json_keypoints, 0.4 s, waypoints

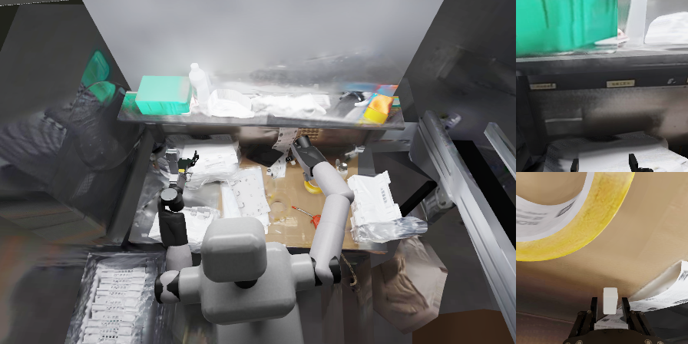R 630 -268 18, 33 9 -94, -25 97 0, 33. L 575 225 257, 95 -13 -27, -14 -99 -2, 70. Camera -150 -37 1337, 48 -3 -88, -10 -99 -2
{"right": {"points": [590.6, -278.9, 130.8, 637.1, -293.6, 18.0, 623.6, -242.2, 18.3]}, "left": {"points": [460.1, 240.4, 289.3, 568.0, 180.0, 255.4, 581.0, 269.4, 257.6]}}

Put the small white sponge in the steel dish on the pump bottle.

{"right": {"points": [590.8, -277.6, 130.7, 636.8, -289.9, 18.0, 624.6, -243.9, 18.1]}}
